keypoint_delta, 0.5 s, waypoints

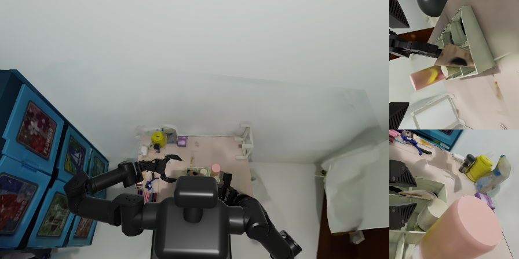R 76 1367 348, -64 57 52, 75 61 26, 27. L -54 1259 383, 87 50 -2, 21 -33 92, 108. Camera 1464, 2 88 47, 100 -2 0

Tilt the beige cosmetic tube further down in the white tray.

R482513514501501501494496499 L500500500
